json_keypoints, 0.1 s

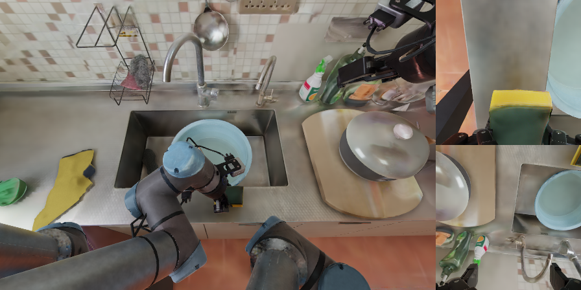R 378 -339 440, 51 -1 -86, -2 100 -3, 88. L 269 -80 66, -3 -37 -93, 100 -8 0, 57. Camera 86 -21 748, 48 -6 -88, -9 -100 1
{"right": {"points": [317.6, -338.0, 543.2, 379.6, -393.1, 441.1, 377.1, -285.6, 438.3]}, "left": {"points": [273.0, -35.6, 177.2, 307.8, -83.0, 65.8, 231.1, -76.6, 65.7]}}

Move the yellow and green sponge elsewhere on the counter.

{"left": {"points": [273.7, -30.0, 179.3, 288.3, -75.6, 67.7, 251.7, -72.5, 67.7]}}
